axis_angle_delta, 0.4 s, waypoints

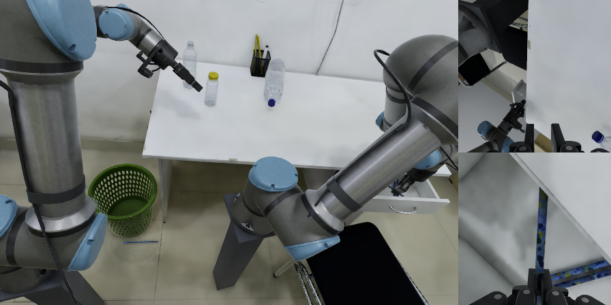R -4 -915 668, 0 1 -100, 49 -87 -1, 7. L 394 -198 912, -49 -69 -53, 81 -14 -57, 19. Camera -332 0 1478, 58 -29 -76, -28 -95 15

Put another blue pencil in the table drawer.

right position: 0.8 1.7 -1.8; rotation: -0.01 0.00 -1.00 16.1; gripper: 0.0
left position: 0.0 0.0 0.0; rotation: 0.66 -0.68 0.32 0.1; gripper: 1.8
